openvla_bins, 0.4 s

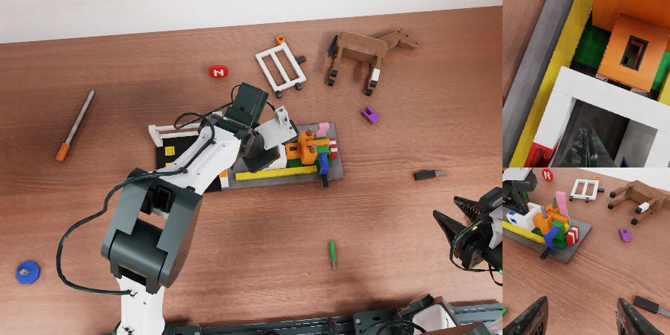R 342 73 714, -48 -57 67, 85 -50 18, 43. L 36 -39 927, 39 9 92, 45 85 -28, 0. Camera 910, 1 -33 -94

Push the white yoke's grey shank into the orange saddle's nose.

128 128 128 128 128 128 112 141 127 125 130 134 131 0
